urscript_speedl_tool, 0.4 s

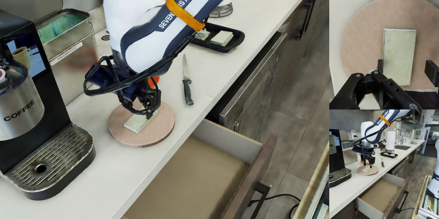R -95 553 589, -1 100 2, -82 -2 57, 66. Camera 790, -3 68 73, 100 5 0

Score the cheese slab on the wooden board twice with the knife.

speedl(in_tool([-0.226, -0.041, -0.043, -0.01, 0.01, -0.69]), a=5)
rq_move(64)
